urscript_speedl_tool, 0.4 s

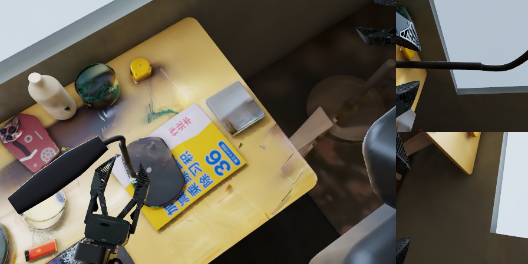R 395 792 562, -68 57 46, 56 1 83, 95. L -144 751 184, 19 3 98, 98 8 -19, 49. Camera 954, 0 95 31, 100 0 0

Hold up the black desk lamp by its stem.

speedl(in_tool([0.000, 0.000, 0.000, 0.00, 0.00, 0.00]), a=5) # right
rq_move(0) # right
speedl(in_tool([0.001, 0.000, 0.017, 0.00, 0.01, 0.00]), a=5) # left
rq_move(127) # left
